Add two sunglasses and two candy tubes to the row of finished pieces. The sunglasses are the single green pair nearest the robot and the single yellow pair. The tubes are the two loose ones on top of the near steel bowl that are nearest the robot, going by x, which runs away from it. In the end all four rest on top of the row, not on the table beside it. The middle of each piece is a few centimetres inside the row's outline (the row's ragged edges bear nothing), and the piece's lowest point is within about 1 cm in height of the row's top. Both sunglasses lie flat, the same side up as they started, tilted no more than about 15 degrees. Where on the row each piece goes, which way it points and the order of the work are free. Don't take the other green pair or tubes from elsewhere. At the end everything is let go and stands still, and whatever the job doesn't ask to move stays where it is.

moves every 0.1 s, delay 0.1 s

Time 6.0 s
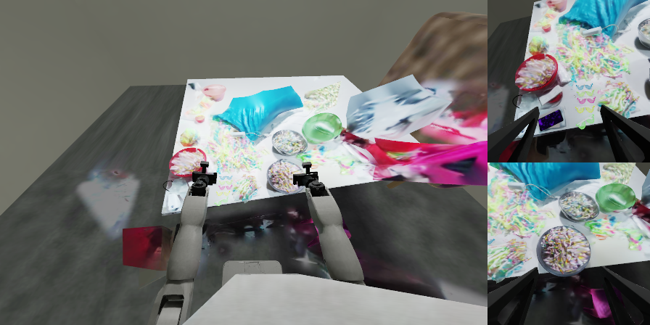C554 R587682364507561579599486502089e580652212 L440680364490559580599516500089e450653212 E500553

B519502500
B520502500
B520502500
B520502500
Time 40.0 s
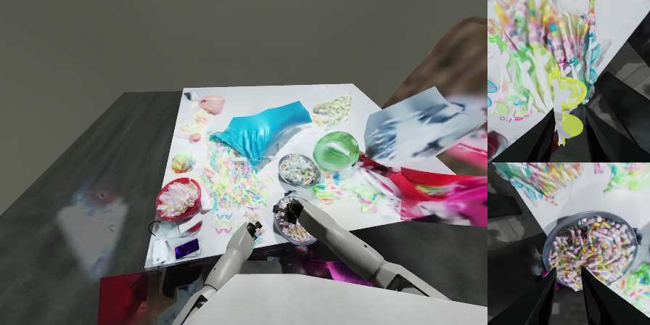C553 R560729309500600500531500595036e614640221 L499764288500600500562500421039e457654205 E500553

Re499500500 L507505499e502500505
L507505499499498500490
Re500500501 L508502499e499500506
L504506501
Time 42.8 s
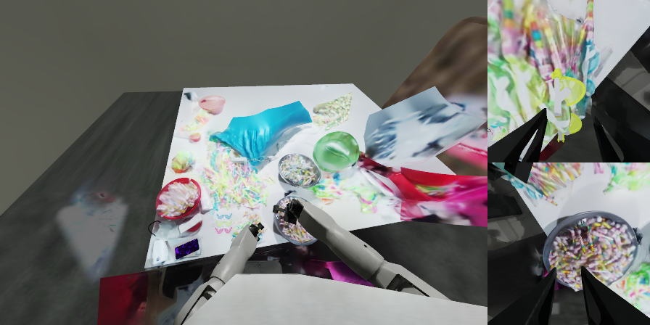C553 R560729309500600500531500595036e614640222 L502773288501600500564500423062e460654210 E500553

R506508500500492500500 L499487499
R512517499500484500500 L498474499
R517520500499483499500 L488468503
R520517503500486498500 L475472502
R515511505501489499500e502498503 L477479499
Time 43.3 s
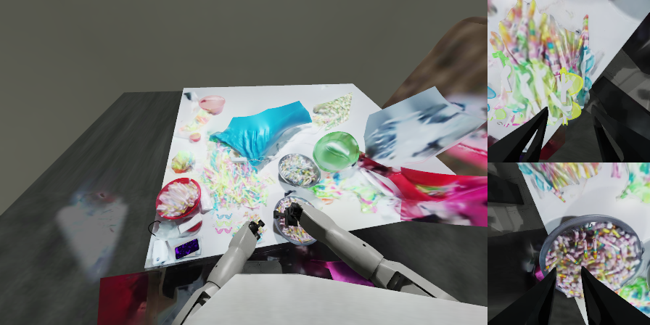C553 R563736307499600498509502600036e616639223 L498761292501600502564501423062e458654205 E500553

R513511505501488500500e502498502 L480486497
R511514501500487500500 L476489500e492499489
R513514500500488499500 L467491506e492499492
R513513501501488499500 L460493509
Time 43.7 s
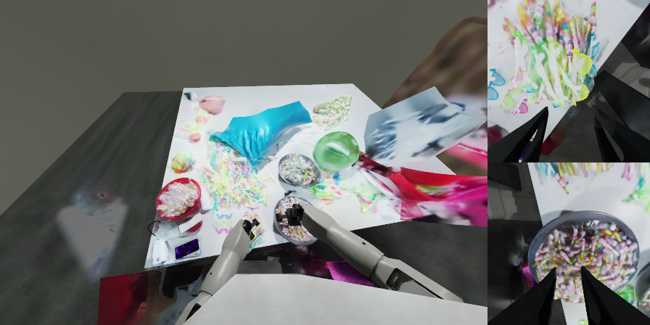C553 R566742307499600498491502600036e617638225 L488756293501600501564500424062e455654200 E500553

R515513504501487499500 L466492505
R514512503500488499500 L468492504
R513513502500488499500 L464493506e494499494
R513514503501486500500 L462492506e498499494
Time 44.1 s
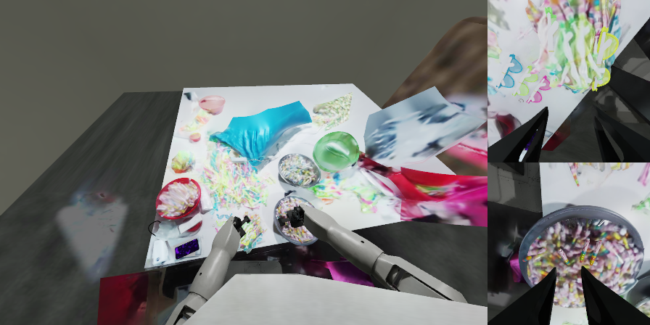C553 R571747307500600499473501596036e618637227 L475753295501600500564499423062e449654199 E500553

R513513502501487500500 L470493504
R514512502500489499500 L481493502
R512510503500490499500 L475494504
R510509504501491499500 L472495505e501500498
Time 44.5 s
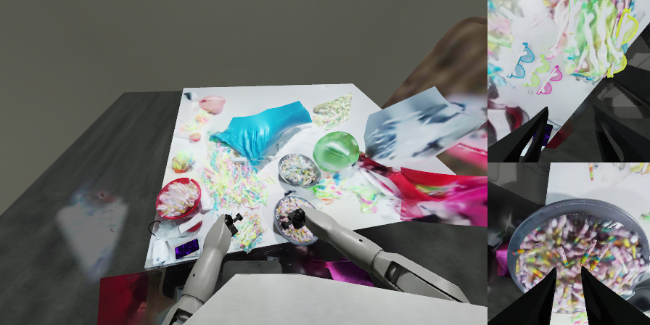C553 R575752307500600499456501590036e619636229 L466750297502600500564499423062e447654199 E500553

R508507503501492500500 L474495505e509500497
R506505501500495500500 L490497501
R507505501500495499500 L505498497
R507506502500494499500 L499499498
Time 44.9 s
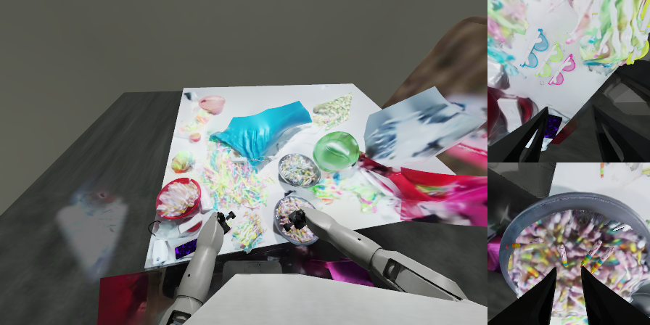C553 R576755307500600499449501586036e619636231 L457748299500600501564501423062e447654199 E500553

R506506502500494500500 L492499500e513500498
R506505503501495500500 L492498501e517501498
R505504502501495500500 L495498501
R505505501500495500500 L504498499
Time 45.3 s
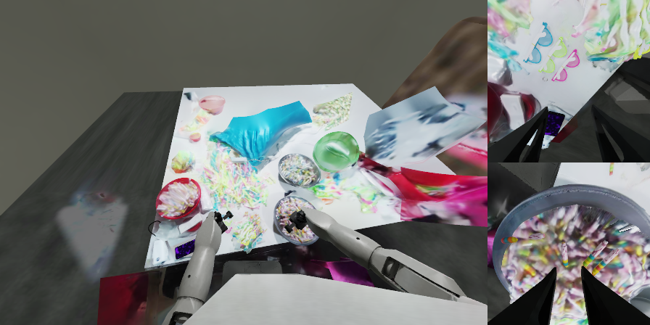C553 R578757307500600499442500581036e619636232 L453748300500600500564501423062e450654199 E500553

R506505501500495499500 L497499499
R505503503500497499500 L496499499e508500499
R501500503 L498500499e509500499
R500499502
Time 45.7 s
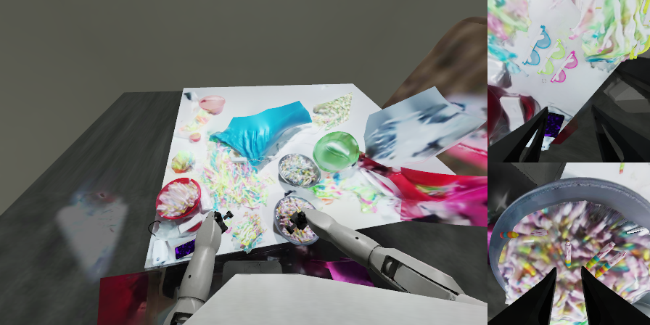C553 R580759307501600499438501579036e619635233 L450747300499600500565501424062e451654198 E500553

L506500498
L504500499
L502500498
L502500499
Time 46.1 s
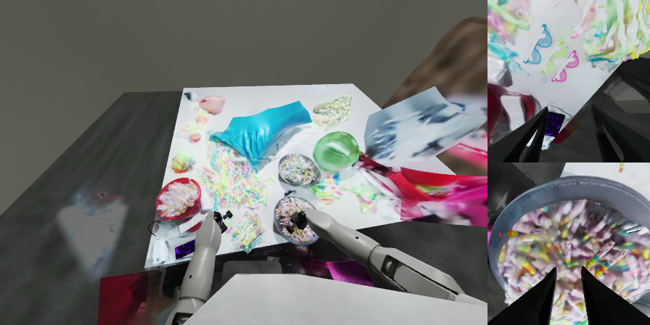C553 R580759307501600499438501579036e619635233 L452747300500600500564500423062e452654198 E500553

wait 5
R500503501
R501506502501499500500
R502508502
R499507501500499500500
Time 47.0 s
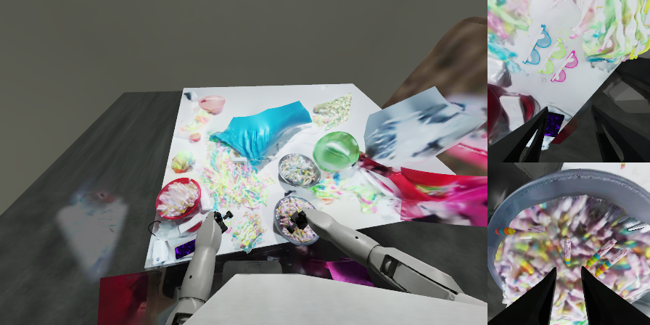C553 R582760308501600500438501578036e618636233 L452747300500600500564500423062e452654198 E500553

R498507501
R498507502500499500500
R499508502
R499508501
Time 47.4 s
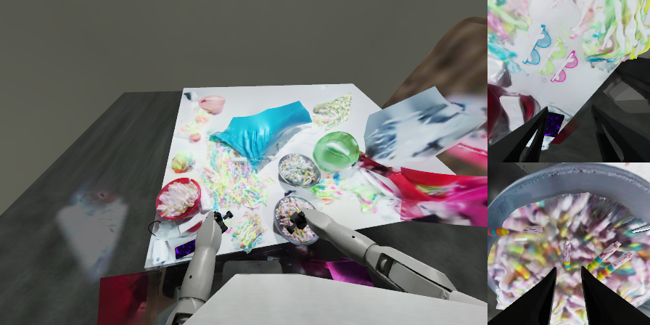C553 R582763309501600500437501577036e616637234 L452747300500600500564500423062e452654198 E500553

R498508500
R498507500
R498507500500499501500
R499507500
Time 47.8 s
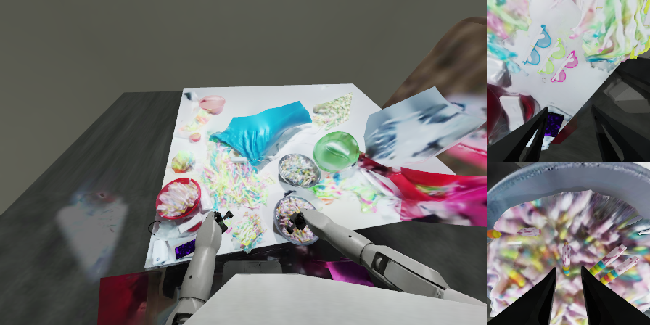C553 R581766309501600500436500577036e614638235 L452747300500600500564500423062e452654198 E500553

R500506500
R499504500
R498504500
R498504500
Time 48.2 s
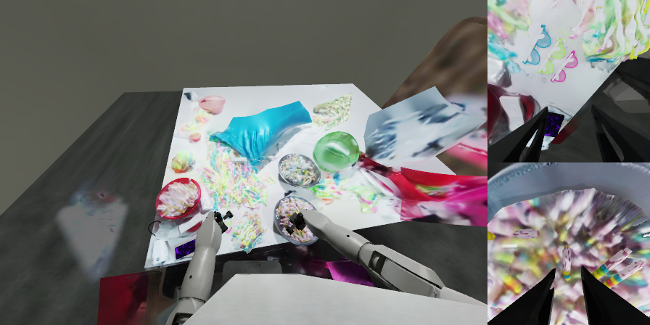C553 R582768309500600500436500577036e612638236 L452747300500600500564500423062e452654198 E500553

R499504500
R499503500
R500500500
hold
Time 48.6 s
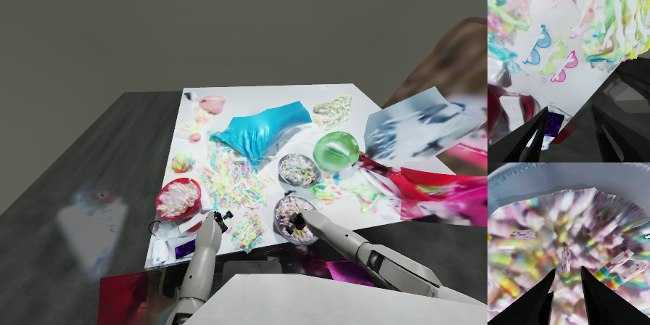C553 R582769309500600500436500577036e612639236 L452747300500600500564500423062e452654198 E500553

hold
hold
R500501500500500500464
R500501499500500500464
R499501500500500501478
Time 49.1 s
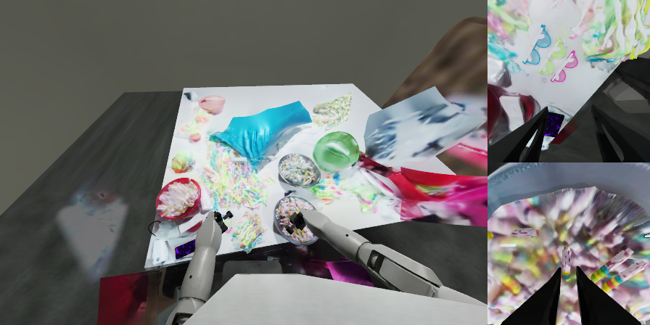C553 R583768308502600498436503577004e612639236 L452747300500600500564500423062e452654198 E500553

R495501504
R496501502501500501492
R497501502501500500492
R496500501501500501492
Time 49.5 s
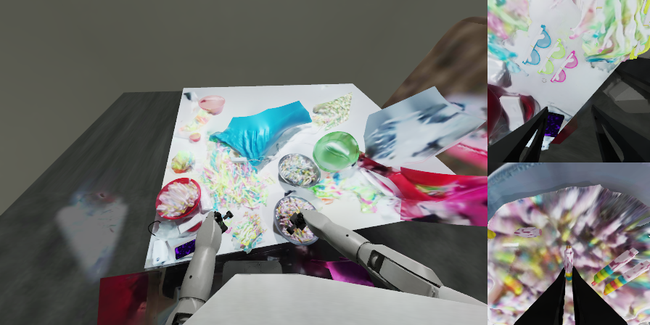C553 R583769308501600499436501577009e613638236 L452747300500600500564500423062e452654198 E500553

R496500501
R497500501
R497485502
R495469501
R484469501
R483479502
R478487500
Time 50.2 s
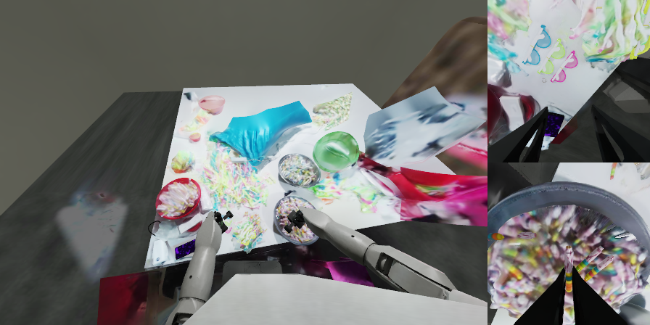C553 R577759310499600501435499576009e616637235 L452747300500600500564500423062e452654198 E500553

R467492500
R460496501
R460499501
R475499502
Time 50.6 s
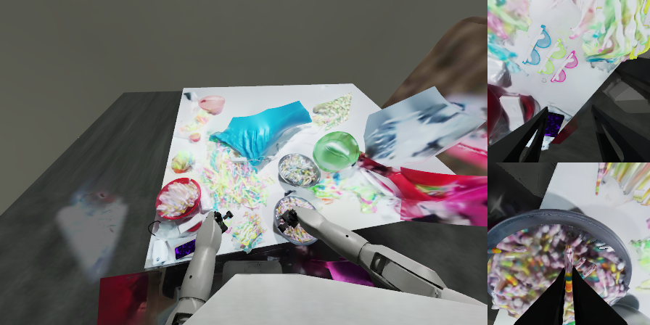C553 R562757310499600500436500577009e611639236 L452747300500600500564500423062e452654198 E500553

R477498504
R474499503
R469500502499501498492
R476500501
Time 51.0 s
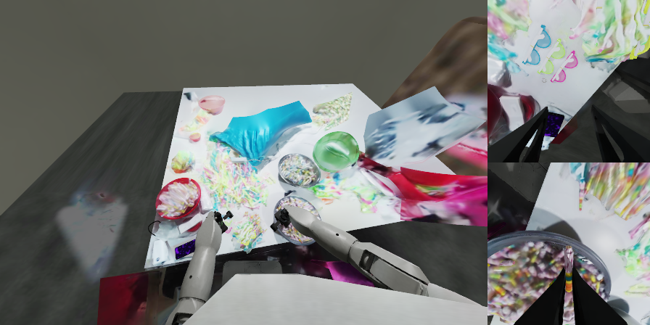C553 R552757312500600500437500577009e605642238 L452747300500600500564500423062e452654198 E500553

R473499501
R472499502
R468499503
R479499502
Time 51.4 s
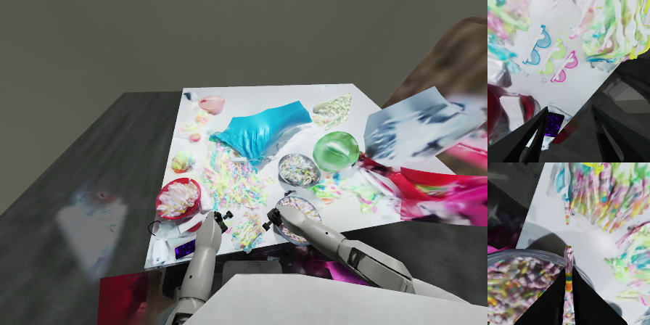C553 R540757313500600500437500577009e597644240 L452747300500600500564500423062e452654198 E500553

R475499501
R472500501
R468500502
R476499502
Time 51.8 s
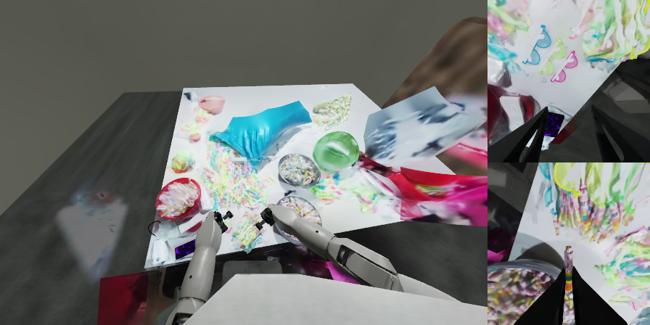C553 R530757313500600500437500577009e590646242 L452747300500600500564500423062e452654198 E500553

R475501501
R472504502
R470506503
R475515501
